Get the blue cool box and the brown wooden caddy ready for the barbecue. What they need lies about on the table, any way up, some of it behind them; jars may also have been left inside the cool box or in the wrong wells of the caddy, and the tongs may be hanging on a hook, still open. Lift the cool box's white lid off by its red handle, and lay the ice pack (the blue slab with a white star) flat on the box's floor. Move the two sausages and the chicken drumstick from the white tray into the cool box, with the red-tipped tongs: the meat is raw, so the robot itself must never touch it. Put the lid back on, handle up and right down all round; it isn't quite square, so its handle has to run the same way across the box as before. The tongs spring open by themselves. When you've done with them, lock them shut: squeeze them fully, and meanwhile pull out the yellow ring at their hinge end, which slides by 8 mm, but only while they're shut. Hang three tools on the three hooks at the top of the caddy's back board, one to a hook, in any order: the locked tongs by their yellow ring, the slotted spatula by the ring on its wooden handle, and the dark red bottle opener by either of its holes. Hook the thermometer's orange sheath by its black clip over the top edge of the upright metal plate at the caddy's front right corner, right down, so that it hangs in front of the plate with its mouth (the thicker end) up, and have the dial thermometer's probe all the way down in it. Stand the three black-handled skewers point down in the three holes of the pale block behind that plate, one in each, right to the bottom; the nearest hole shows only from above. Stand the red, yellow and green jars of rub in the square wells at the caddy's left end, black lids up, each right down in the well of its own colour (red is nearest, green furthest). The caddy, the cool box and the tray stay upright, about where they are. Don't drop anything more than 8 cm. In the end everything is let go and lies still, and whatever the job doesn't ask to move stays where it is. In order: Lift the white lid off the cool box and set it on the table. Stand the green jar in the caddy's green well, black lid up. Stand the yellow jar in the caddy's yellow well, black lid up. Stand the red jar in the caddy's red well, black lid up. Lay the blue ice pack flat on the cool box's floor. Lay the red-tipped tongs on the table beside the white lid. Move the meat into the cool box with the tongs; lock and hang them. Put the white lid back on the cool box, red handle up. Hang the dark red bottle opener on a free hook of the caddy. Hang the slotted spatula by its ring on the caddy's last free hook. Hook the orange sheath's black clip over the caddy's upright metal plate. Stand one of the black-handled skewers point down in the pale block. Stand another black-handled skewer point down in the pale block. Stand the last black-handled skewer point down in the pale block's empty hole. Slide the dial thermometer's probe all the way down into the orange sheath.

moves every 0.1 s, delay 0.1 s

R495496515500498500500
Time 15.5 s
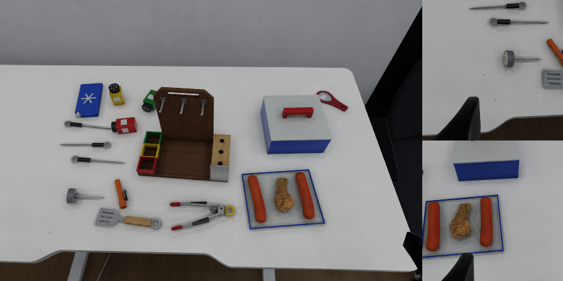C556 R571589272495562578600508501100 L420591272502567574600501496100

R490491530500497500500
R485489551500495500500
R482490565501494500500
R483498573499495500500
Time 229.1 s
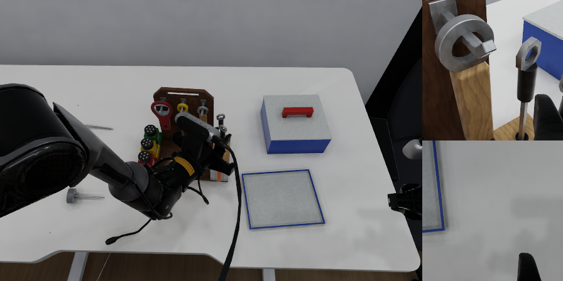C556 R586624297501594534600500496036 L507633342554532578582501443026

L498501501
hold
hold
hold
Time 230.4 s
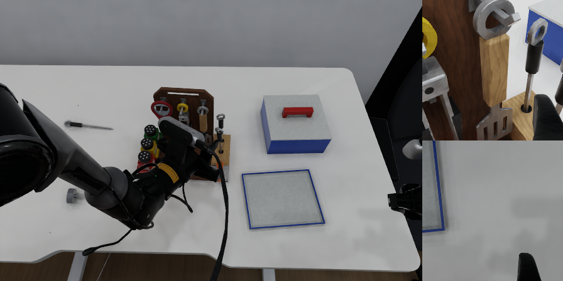C556 R586624297501594534600500496036 L497630336552536578584497446026

L422513513474474492500
L423518513473473491500
L432519514473472488500
L440518516474472487500
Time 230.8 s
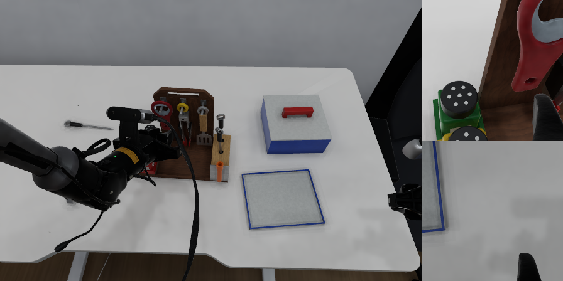C556 R586624297501594534600500496036 L472633343532554578595479476026

L450515521475472485500
L455510526477472483500
L459506530478472481506
L461503531478472480506
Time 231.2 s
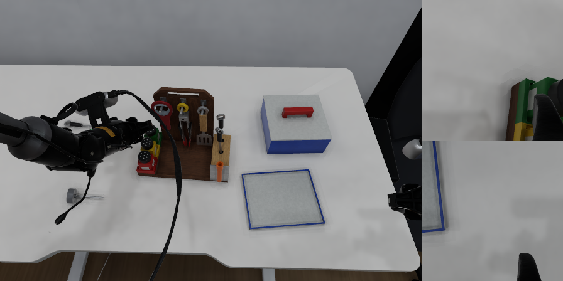C556 R586624297501594534600500496036 L454638351517571569591462516027

L462502532477473480500
L461504531476474480500
L459505529475474480500
L457505527474474479500
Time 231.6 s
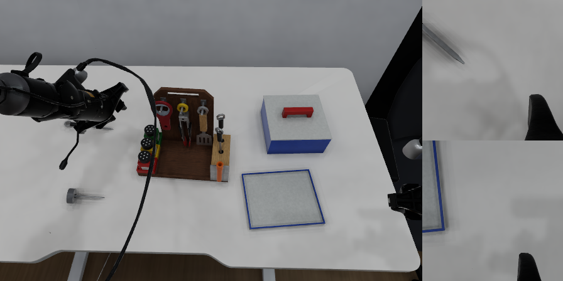C556 R586624297501594534600500496036 L441638364514582555571453552032

L452505523473475480500
L448505520472477481500
L443507510471477483500
L439508501469477484500
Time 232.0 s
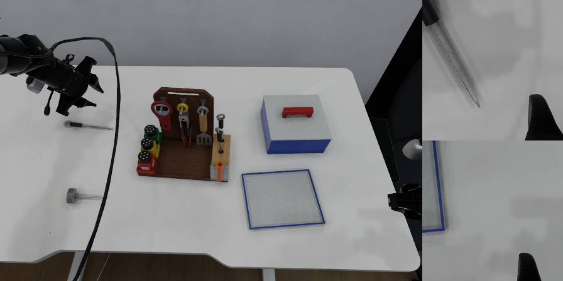C556 R586624297501594534600500496036 L424639376519592535540460582032

L442511486469479487500
L446513475469482489500
L473517471475490492500
L498519473481497493500
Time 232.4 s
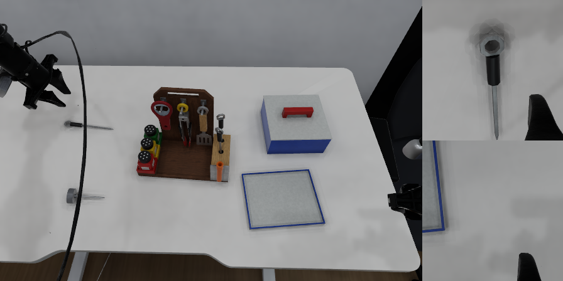C556 R586624297501594534600500496036 L403643375525596511513485598032

L511513482489501495500
L511505492495502497500
L509499496498502498500
L508498498
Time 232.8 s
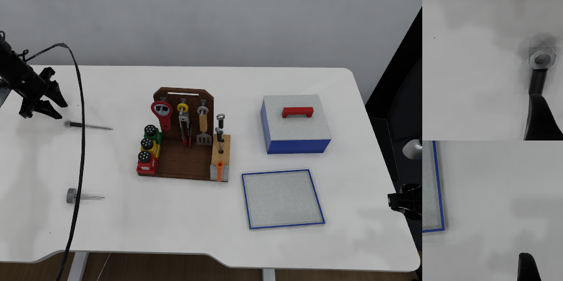C556 R586624297501594534600500496036 L402648370528596501511496599032

L508498498
L508498498
L507498498
L505498498
L503498499
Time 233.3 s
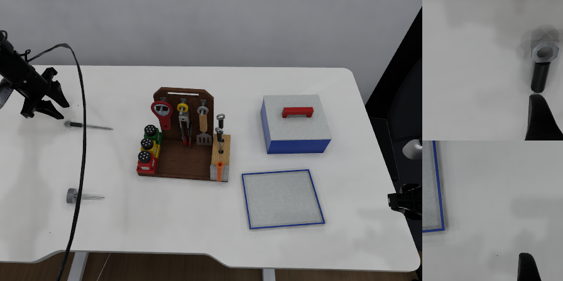C556 R586624297501594534600500496036 L403648370528596500512497599032

hold
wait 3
L504511499497500500500
L509524499495501499500
L510531499495501499500
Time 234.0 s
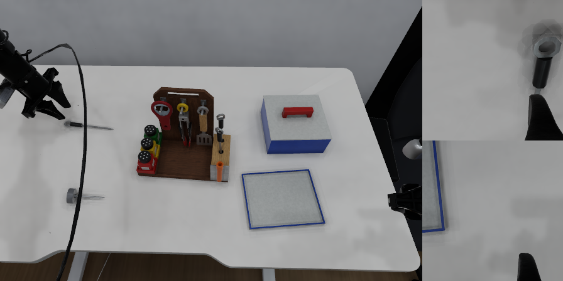C556 R586624297501594534600500496036 L404648370529596498512498599032

L509534498496500500500
L506527499
L504522502
L501516502
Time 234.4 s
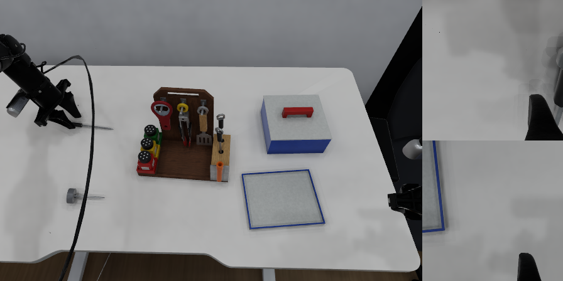C556 R586624297501594534600500496036 L408656368530595493514503599032

L500511501
L499508500
L499507500
L499506500
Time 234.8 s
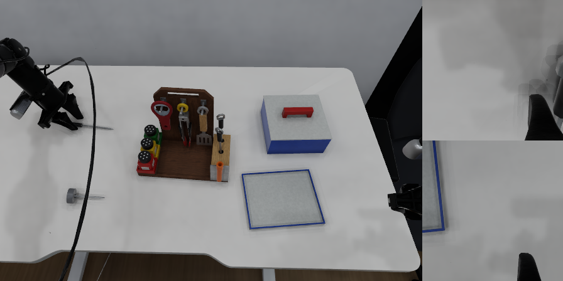C556 R586624297501594534600500496036 L408658369530595494514502599032

L499506501
L499506500500499500468
L499504500500500500468
L499502500500500500483
L499501500500500500491
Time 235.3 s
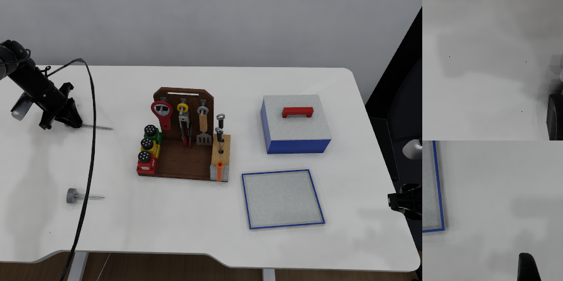C556 R586624297501594534600500496036 L408660369530595494513502599010

L499501500500500500491
L499501500500500500491
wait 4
L500489500
L500478500
L508459504505503501491
L515441509510506502491
L534433504515514503491
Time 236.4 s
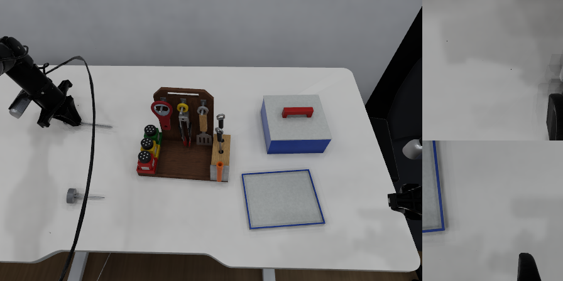C556 R586624297501594534600500496036 L409655369529595495514500599010

L549436496517521503491
L558444484517526503491
L561448476517527502491
L562453471519527501491
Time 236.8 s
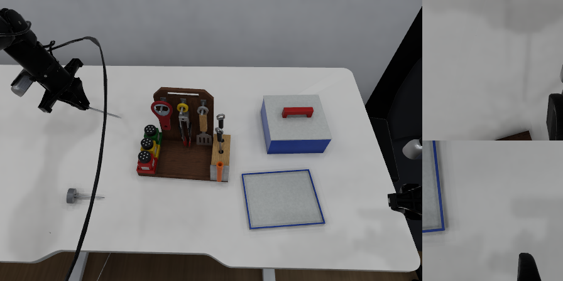C556 R586624297501594534600500496036 L424636365527596504536486592010

L563457470522527501491
L566460473525527500491
L569462475528526500491
L571463479531525499491
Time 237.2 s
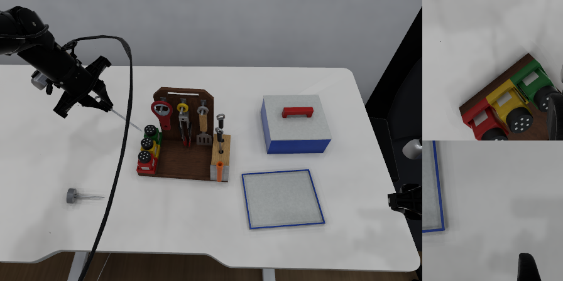C556 R586624297501594534600500496036 L444624354530594516561468572010

L572463481533523498491
L570460484536521498491
L568458485537518497491
L562457485539515499491
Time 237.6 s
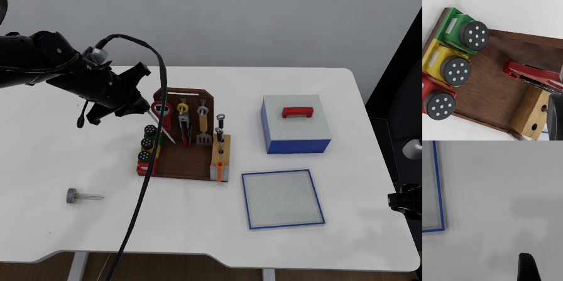C556 R586624297501594534600500496036 L468614346540583538575446538010

L557457484540513500491
L549465485540510505491
L543472485540508509491
L534488489537505516491
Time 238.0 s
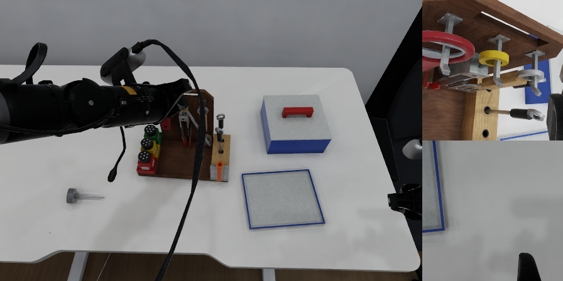C556 R586624298501594534600500496036 L488605339548563562579439500010

L529501492534504521491
L526518494530504527491
L526528494528504530491
L523534492526503529491
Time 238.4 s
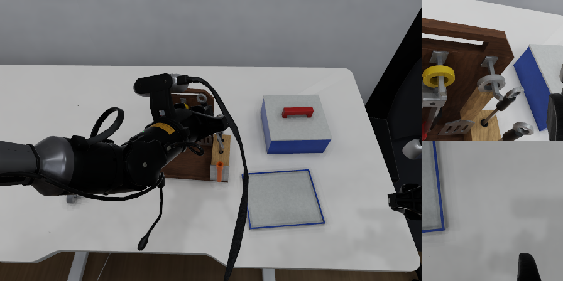C556 R586624298501594534600500496036 L499608336540547579590464475010

L522533491525503527491
L514526497518502517491
L507521502511501508491
L503509504506500501491
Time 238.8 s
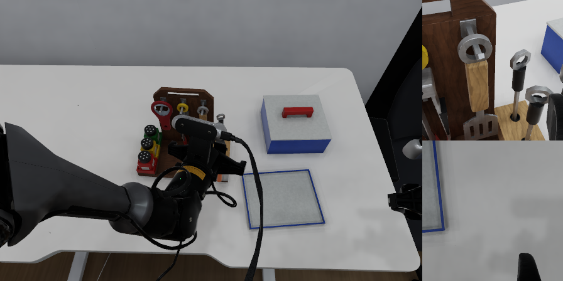C556 R586624298501594534600500496036 L504623333532538587594499466010

L504498503504500498491
L505491503503500497491
L505490502503500497491
L504491502502500498491
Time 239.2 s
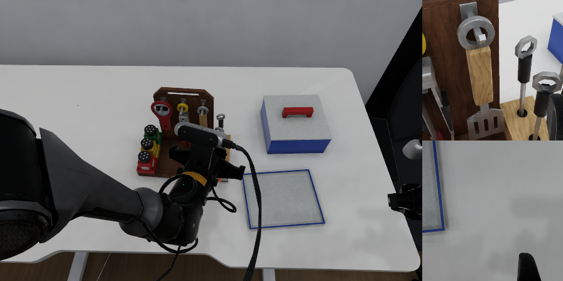C556 R586624298501594534600500496036 L504626333531537588594501467010

L504492502
L503493501
L502494500
L501496500
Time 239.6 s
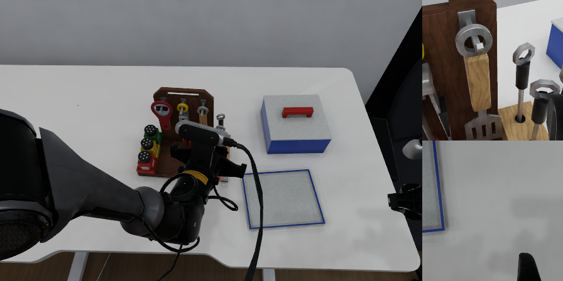C556 R586624298501594534600500496036 L504625334531536588594501467010

L501496500
L501497500
L501497500
L501498500
hold
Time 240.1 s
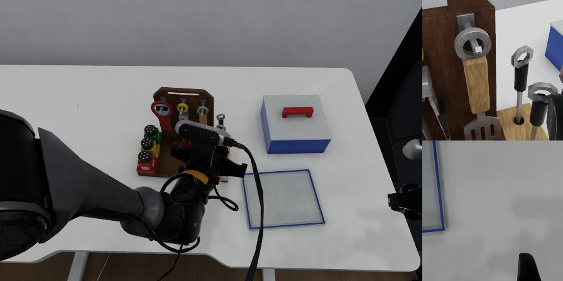C556 R586624298501594534600500496036 L505624334531535588594500467010

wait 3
L501501497501502501491
L502502494502503503491
L501502494502502503491
L499503495501502503491
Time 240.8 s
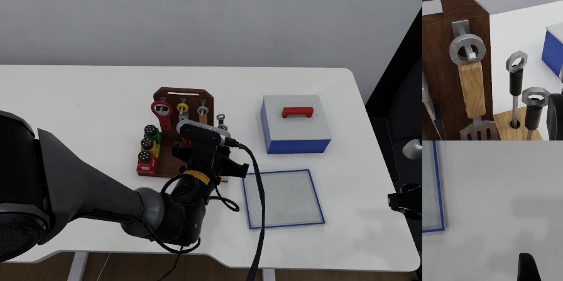C556 R586624298501594534600500496036 L506623333532534588594500465010

L497505497
L496506498
L497505498
L497505498
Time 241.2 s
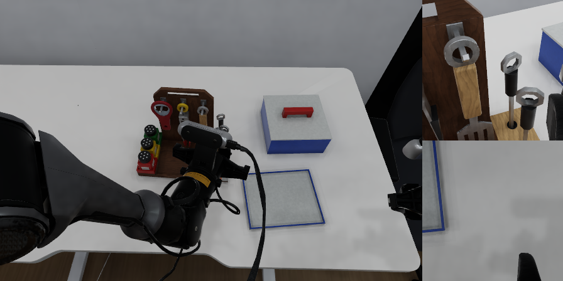C556 R586624298501594534600500496036 L506623333533533588594501465010

L497504499
L498503499
L499502500
hold
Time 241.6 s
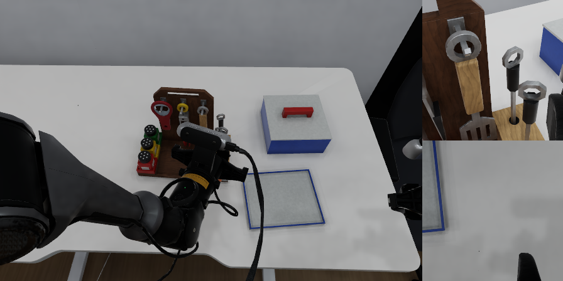C556 R586624298501594534600500496036 L506624332533534588593502464010

hold
L498504502499498498491
L497508504498497496491
L497507504498498496491
L498506503498498497491
L499503502
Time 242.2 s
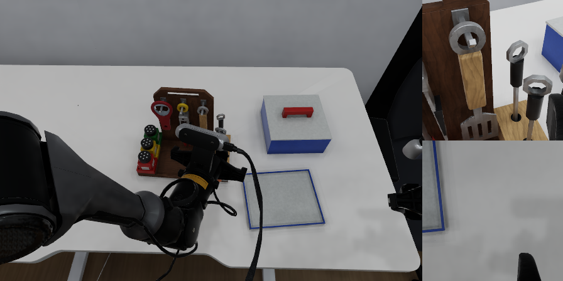C556 R586624298501594534600500496036 L505625333533534588594500465010

L499503501
L499504501
L499505501
L500505502
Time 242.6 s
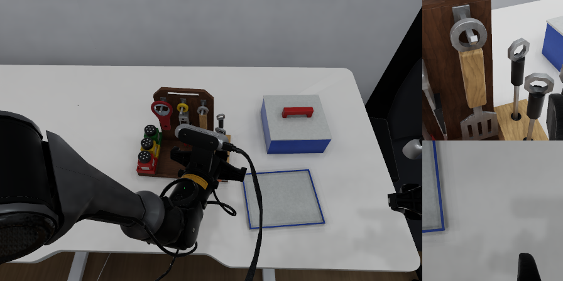C556 R586624298501594534600500496036 L505626333532534588594500465010

L500505502
L501506503
L501507503
L501505503
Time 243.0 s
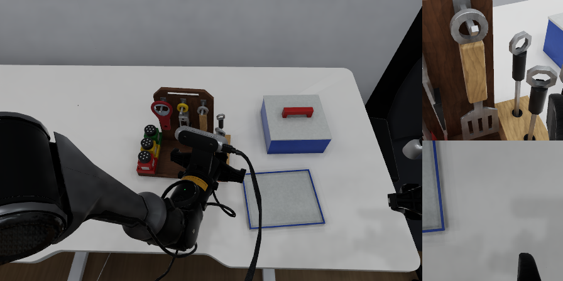C556 R586624298501594534600500496036 L505628333532534588594500466010

L500503502
L500502502
L500501502
L500501502
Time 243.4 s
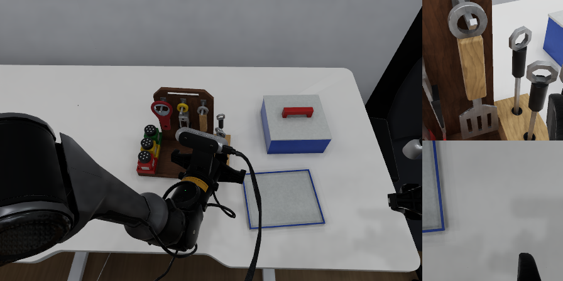C556 R586624298501594534600500496036 L505628333532534588594500466010

L500501502
L500501502
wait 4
L502505499501501501491
L503512498
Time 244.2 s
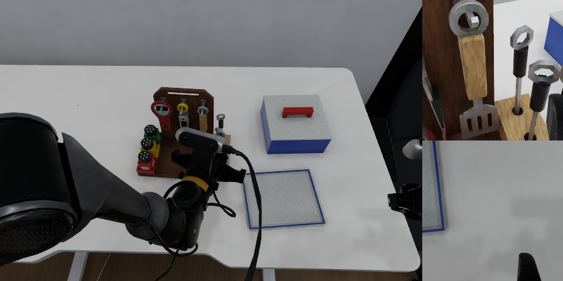C556 R586624298501594534600500496036 L505629333532535588594499466010

L501515499
L500514500
L500507501
L500503501
